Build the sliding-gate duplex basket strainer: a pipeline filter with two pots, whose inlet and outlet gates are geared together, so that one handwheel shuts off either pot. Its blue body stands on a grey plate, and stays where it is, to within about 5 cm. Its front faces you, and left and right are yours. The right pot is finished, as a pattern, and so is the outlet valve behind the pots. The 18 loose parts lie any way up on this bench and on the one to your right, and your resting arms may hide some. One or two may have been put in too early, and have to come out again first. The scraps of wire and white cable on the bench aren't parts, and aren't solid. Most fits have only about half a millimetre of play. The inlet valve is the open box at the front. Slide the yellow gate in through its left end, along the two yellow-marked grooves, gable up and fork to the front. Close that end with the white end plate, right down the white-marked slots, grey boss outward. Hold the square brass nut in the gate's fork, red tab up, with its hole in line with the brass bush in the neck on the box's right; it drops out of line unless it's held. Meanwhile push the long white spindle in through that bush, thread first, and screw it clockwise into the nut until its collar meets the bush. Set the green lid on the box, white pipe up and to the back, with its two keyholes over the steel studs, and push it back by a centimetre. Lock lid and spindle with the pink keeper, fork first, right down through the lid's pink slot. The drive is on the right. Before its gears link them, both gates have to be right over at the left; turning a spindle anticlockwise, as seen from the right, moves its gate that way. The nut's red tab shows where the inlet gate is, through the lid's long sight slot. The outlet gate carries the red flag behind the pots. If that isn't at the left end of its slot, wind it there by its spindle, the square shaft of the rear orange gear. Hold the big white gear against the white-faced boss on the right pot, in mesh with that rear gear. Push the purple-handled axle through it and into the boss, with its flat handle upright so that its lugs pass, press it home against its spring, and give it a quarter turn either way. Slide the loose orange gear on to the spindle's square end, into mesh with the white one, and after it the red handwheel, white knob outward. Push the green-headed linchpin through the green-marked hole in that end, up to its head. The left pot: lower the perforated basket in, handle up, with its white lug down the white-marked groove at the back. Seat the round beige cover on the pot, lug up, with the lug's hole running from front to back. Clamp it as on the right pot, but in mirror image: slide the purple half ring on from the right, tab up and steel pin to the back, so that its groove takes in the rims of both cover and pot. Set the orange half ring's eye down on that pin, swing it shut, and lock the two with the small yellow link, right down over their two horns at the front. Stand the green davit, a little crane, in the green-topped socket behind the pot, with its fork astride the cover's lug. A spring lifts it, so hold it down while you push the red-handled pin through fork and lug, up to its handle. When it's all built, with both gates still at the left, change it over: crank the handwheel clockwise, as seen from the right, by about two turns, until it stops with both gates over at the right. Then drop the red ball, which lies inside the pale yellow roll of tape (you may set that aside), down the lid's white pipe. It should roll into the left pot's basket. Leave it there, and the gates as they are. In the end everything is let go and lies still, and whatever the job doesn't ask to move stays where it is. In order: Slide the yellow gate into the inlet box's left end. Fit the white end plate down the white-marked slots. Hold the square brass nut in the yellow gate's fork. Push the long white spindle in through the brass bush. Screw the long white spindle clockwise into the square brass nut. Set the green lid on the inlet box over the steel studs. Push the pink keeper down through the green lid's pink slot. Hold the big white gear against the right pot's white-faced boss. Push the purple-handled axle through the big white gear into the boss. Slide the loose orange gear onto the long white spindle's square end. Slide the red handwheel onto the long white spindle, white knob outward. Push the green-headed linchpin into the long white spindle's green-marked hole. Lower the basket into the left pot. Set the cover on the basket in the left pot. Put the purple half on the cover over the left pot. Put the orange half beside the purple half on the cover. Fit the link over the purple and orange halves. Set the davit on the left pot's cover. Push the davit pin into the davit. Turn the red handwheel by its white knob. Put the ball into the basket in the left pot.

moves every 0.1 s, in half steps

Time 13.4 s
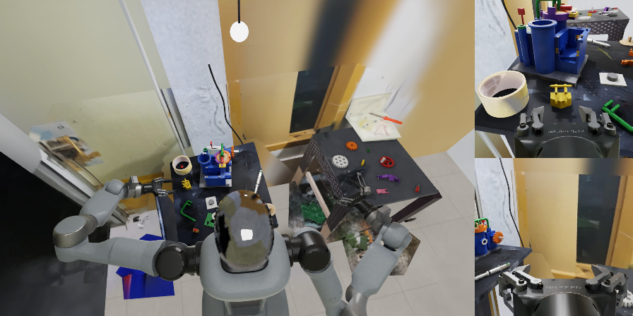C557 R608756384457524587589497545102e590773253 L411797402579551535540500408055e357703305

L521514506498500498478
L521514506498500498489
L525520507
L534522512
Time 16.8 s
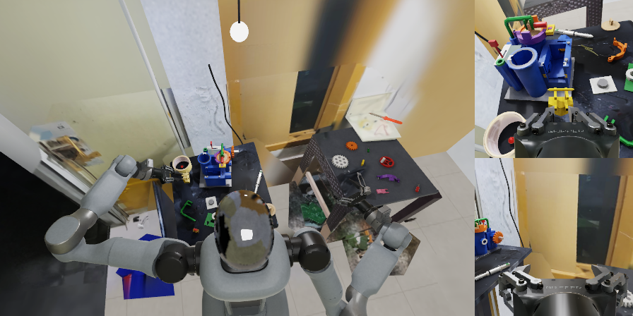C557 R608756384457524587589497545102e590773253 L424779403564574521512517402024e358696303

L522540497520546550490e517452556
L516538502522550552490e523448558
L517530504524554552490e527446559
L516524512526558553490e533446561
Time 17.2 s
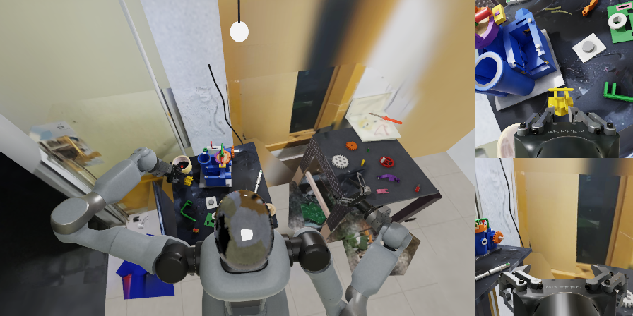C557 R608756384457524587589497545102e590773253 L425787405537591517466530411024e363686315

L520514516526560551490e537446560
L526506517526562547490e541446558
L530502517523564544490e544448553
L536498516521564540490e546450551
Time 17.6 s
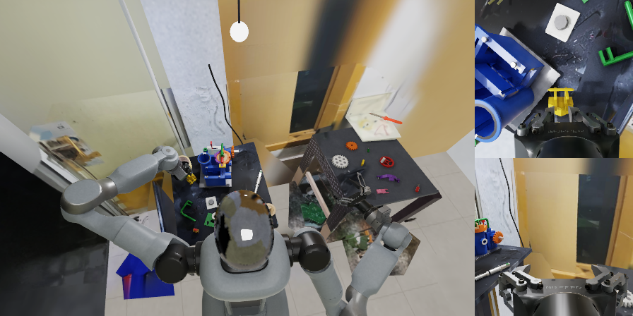C557 R608756384457524587589497545102e590773253 L430789409512596524422524443024e371675327

L538496516520560536490e547454545
L542494511518556532490e545460537
L541494505515552528490e542466533
L539494504513546523490e537470526
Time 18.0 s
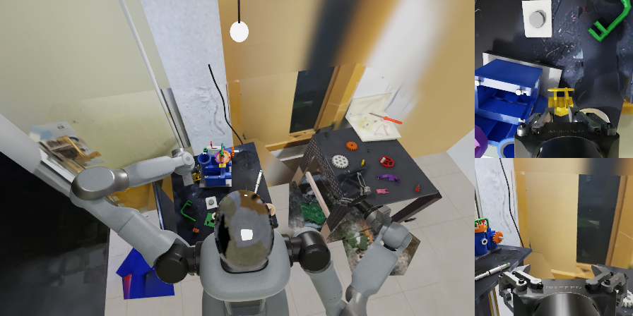C557 R608756384457524587589497545102e590773253 L436788413502594533403510477024e380668334

L532496500508536519490e533476520
L524498499506526513490e524482517
L518498498505516507490e515490508
L506498499502506504490e506496503
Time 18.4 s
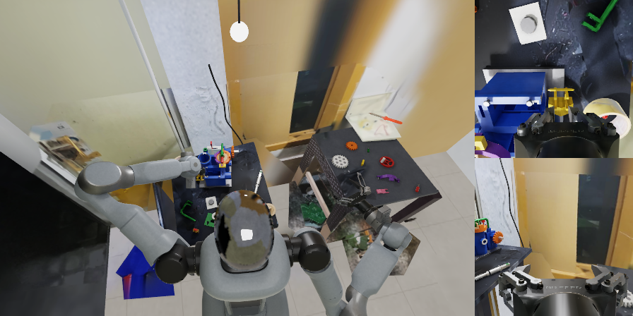C557 R608756384457524587589497545102e590773253 L442787413499593538400500498024e385664338

hold
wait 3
L502498502
L504496504498498500490
L508496503
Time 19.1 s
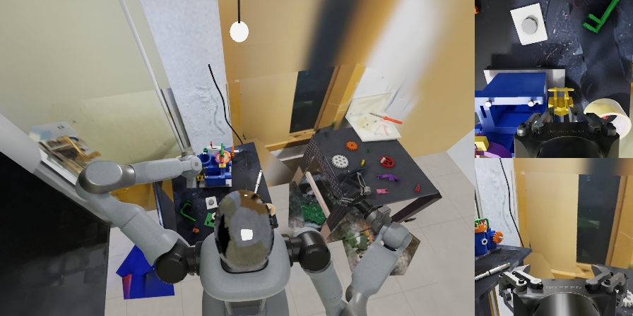C557 R608756384457524587589497545102e590773253 L442787413499593537400500498024e386663339

L513498505
L512502499
L512502499
L514502500
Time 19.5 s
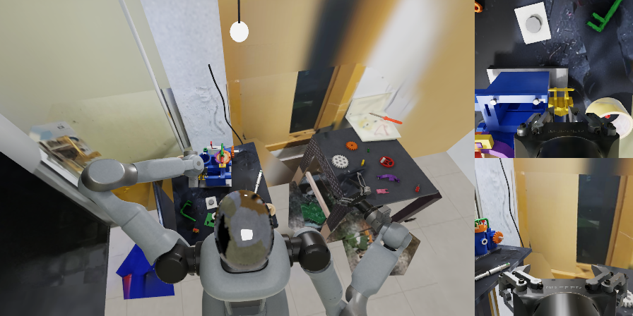C557 R608756384457524587589497545102e590773253 L444787413498593537400499497024e387663340

L516500500
L514500500
L516500500
L514500500
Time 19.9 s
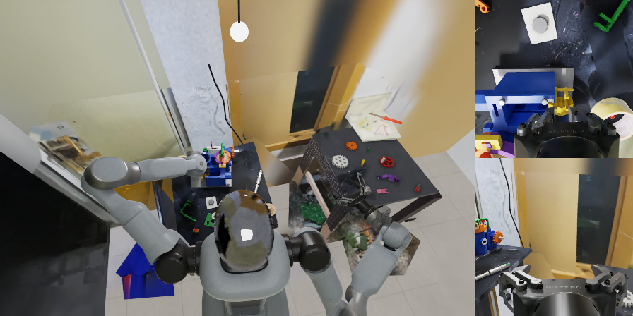C557 R608756384457524587589497545102e590773253 L447787413498593537400499497024e389663342

L512500501
L514500502
L514500502
L514500500
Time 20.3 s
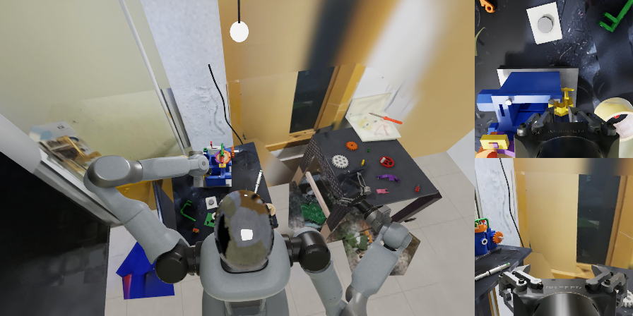C557 R608756384457524587589497545102e590773253 L449787413498593537400499497024e391662343

L514500500
L514500500
L514500502
L514500502
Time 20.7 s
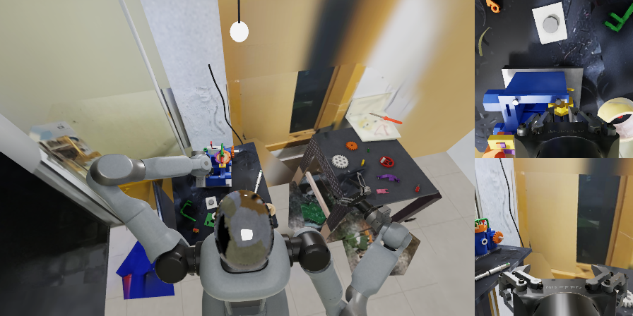C557 R608756384457524587589497545102e590773253 L452787413498593537400499497024e393662345

L512500501
L514500500
L516500500
L514500500
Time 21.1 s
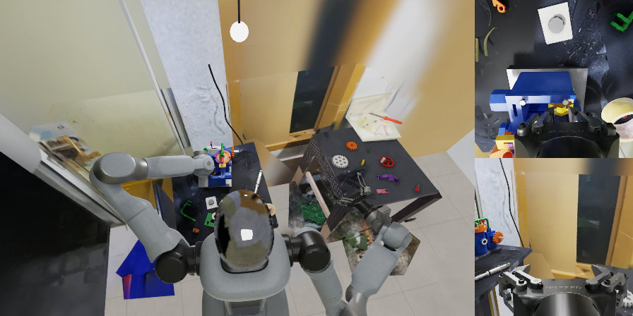C557 R608756384457524587589497545102e590773253 L455787413498593537400499497024e394662346

L514500502
L514500502
L512500501
L510500501
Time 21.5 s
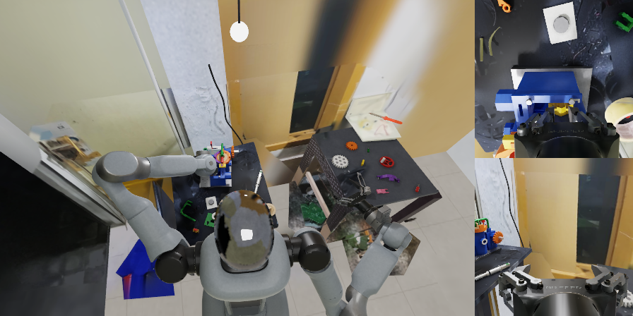C557 R608756384457524587589497545102e590773253 L457787413498593537400499497024e396662348

L510500501
L508500501
L508500501
L504500502
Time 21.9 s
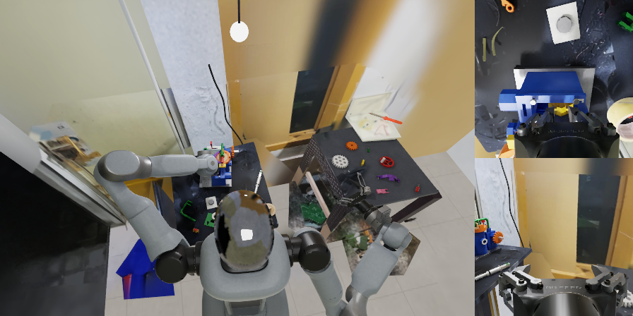C557 R608756384457524587589497545102e590773253 L458787413498593537400499497024e397662348

hold
hold
hold
L502500502502500500514
L502500500502500500511
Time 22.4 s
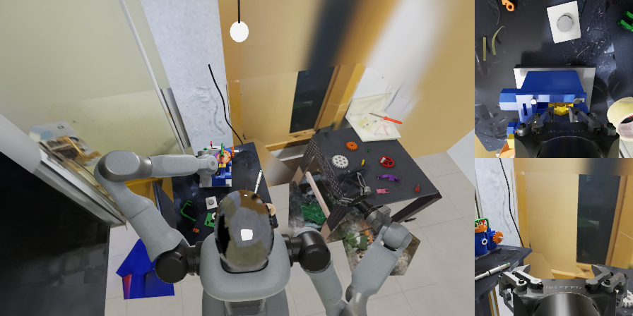C557 R608756384457524587589497545102e590773253 L458787414499593538400500497029e397662348

L502502498500500500508
L500502496
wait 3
L501488494
L501474488
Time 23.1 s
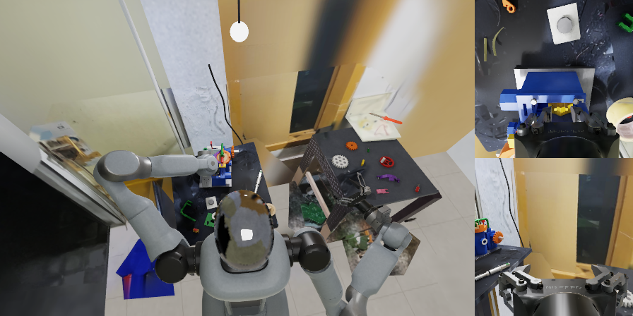C557 R608756384457524587589497545102e590773253 L458785413498593537400499497033e397661347

L502454482
L501442476
L504422485500502500507
L504408496500502500507
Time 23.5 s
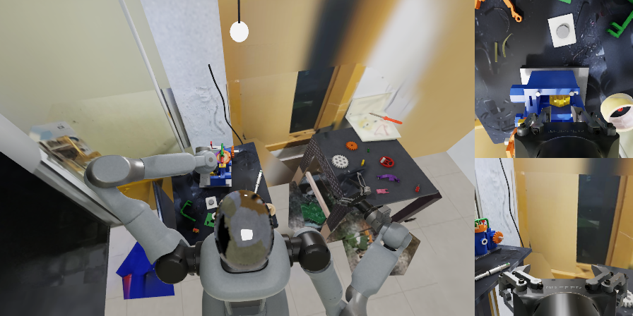C557 R608756384457524587589497545102e590773253 L458772409498593536400499498037e394656340

L503440506502500500505
L501480506
hold
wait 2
L495506494498496498500e496502498
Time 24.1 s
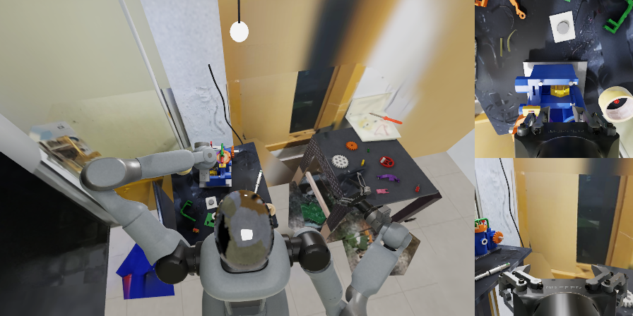C557 R608756384457524587589497545102e590773253 L459767409499593537400500497040e393654337

L484520484491488493500e487506493
L472536467482478486500e477512489
L462550454475468477500e466520482
L461558444469458471500e457526477
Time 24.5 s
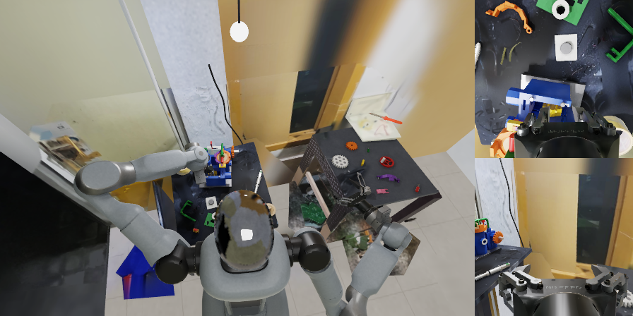C557 R608756384457524587589497545102e590773253 L453775401506597522403511478040e388657334

L464560436464450466500e453532473
L474558433461444460500e448538468
L482556432459438456500e446542464
L491548439461434454500e447546460
